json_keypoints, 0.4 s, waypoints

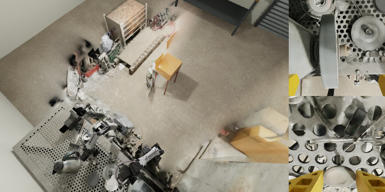R 339 -231 48, 2 0 -100, 4 -100 0, 36. L 273 170 312, 47 -2 -88, -3 -100 0, 94. Camera 78 199 1639, -31 -25 -92, -63 78 0
{"right": {"points": [336.7, -230.7, 168.1, 337.5, -202.9, 48.1, 339.8, -258.7, 48.2]}, "left": {"points": [216.3, 172.1, 418.3, 270.6, 113.2, 312.3, 274.6, 227.1, 312.3]}}

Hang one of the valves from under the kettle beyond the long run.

{"right": {"points": [334.1, -228.2, 133.3, 333.2, -218.9, 13.3, 334.2, -238.9, 13.4]}, "left": {"points": [216.2, 172.1, 418.5, 270.6, 113.2, 312.6, 274.5, 227.1, 312.5]}}
